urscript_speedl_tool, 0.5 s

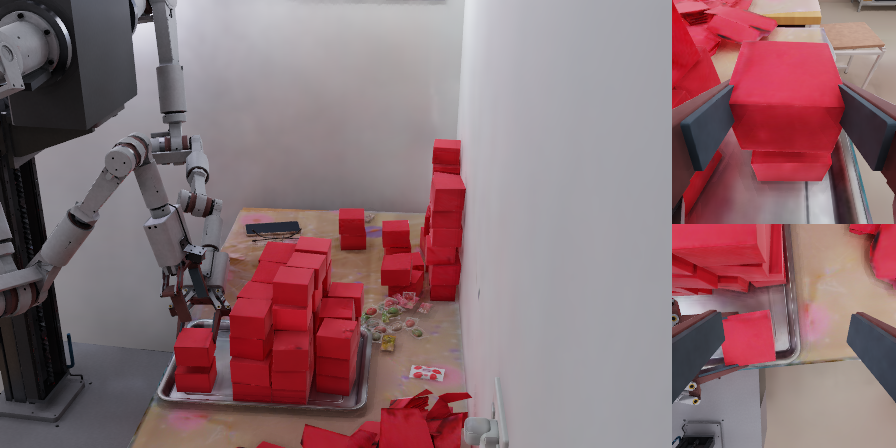R -255 782 1360, 25 97 -4, -21 2 -98, 78. L -270 887 1432, -3 47 -88, -100 2 5, 59. Camera 990, 0 41 91, 100 0 0

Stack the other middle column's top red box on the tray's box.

speedl(in_tool([0.000, 0.000, 0.000, 0.00, 0.00, 0.00]), a=5) # right
rq_move(0) # right
speedl(in_tool([-0.023, 0.000, 0.015, 0.00, 0.02, 0.00]), a=5) # left
rq_move(0) # left
